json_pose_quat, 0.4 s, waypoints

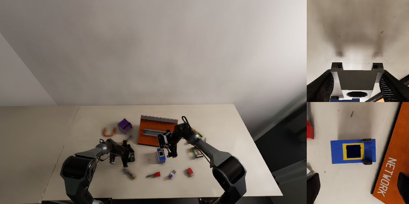R 291 -70 127, -2 25 -97, 99 15 1, 97. L 278 152 32, 7 -50 -86, 99 15 0, 58. Camera -52 34 926, 67 -2 -74, -1 -100 2
{"right": {"position": [0.291, -0.070, 0.127], "rotation": [0.090, -0.647, -0.753, -0.086], "gripper": 0.097}, "left": {"position": [0.278, 0.152, 0.032], "rotation": [0.199, 0.630, 0.731, -0.172], "gripper": 0.058}}

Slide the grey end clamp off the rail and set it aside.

{"right": {"position": [0.285, -0.067, 0.112], "rotation": [0.105, -0.634, -0.762, -0.081], "gripper": 0.098}, "left": {"position": [0.276, 0.148, 0.029], "rotation": [0.195, 0.627, 0.733, -0.177], "gripper": 0.056}}
